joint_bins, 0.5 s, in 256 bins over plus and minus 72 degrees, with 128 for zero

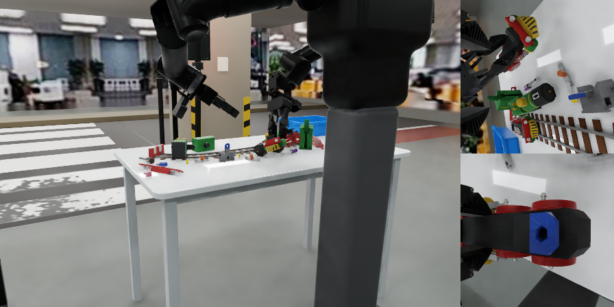R joints 95 -167 -65 -85 120 -32 -46, 314 60 105, -45 34 -82, -88 -30 36, 36. L joints -45 73 -71 -92 -143 19 57, 393 218 195, 1 -83 -56, 98 -9 15, 67. Camera -729 828 344, 86 -46 -23, -47 -88 0

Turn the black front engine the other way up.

128 127 135 126 152 154 123 0 128 128 128 128 128 128 128 172
